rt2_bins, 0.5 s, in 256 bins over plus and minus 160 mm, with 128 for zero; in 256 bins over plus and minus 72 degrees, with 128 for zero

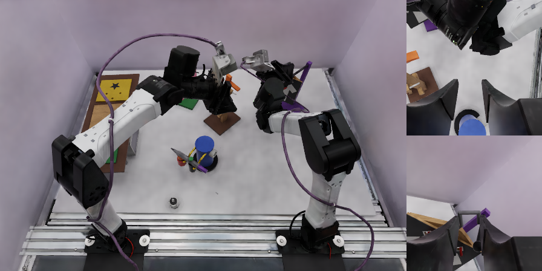R 529 -267 245, 89 -41 21, -43 -56 71, 29. L 333 -60 284, 20 -90 -38, -95 -28 15, 34. Camera -133 7 827, 54 2 -84, 1 -100 -3

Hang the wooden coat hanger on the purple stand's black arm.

0 128 128 128 128 128 128 255 128 128 128 128 128 128 156
